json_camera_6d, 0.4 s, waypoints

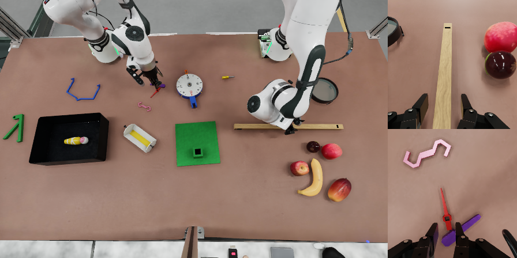R -216 -247 1025, 1 33 94, -68 -69 25, 29. L 514 -19 942, 78 22 59, -2 94 -33, 51. Camera 939, -2 -33 -94
{"right": {"position": [-0.216, -0.247, 1.025], "rotation": [-0.735, 0.642, -0.218, -0.678, -0.691, 0.251], "gripper": 0.029}, "left": {"position": [0.514, -0.019, 0.942], "rotation": [0.630, -0.249, -0.736, -0.018, 0.942, -0.334], "gripper": 0.051}}

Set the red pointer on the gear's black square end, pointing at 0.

{"right": {"position": [-0.215, -0.230, 1.065], "rotation": [-0.615, 0.748, -0.251, -0.788, -0.579, 0.208], "gripper": 0.029}, "left": {"position": [0.514, -0.019, 0.942], "rotation": [0.630, -0.249, -0.735, -0.018, 0.942, -0.334], "gripper": 0.050}}
